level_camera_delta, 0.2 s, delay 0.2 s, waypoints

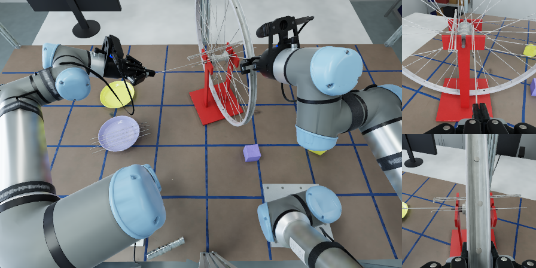R 142 451 472, -26 64 72, 94 0 34, 24. L -183 580 548, 78 55 31, 36 0 -93, 4. Camera 942, 0 89 46, 100 0 0

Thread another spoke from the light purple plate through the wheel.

R499499500500500500476 L535500510499501501496
